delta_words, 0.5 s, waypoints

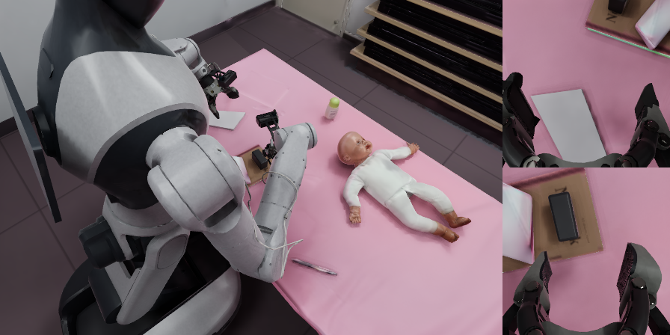R 80 779 636, -17 84 52, 94 -3 35, 74. L -88 751 828, 62 71 -34, -56 9 -82, 107. Camera 900, 0 81 59, 100 0 0

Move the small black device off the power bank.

R left 40 down 11 away 32 tipnear 3 ccw 9 close 1 L left 1 down 18 near 31 tipaway 2 cw 11 tipleft 2 close 5
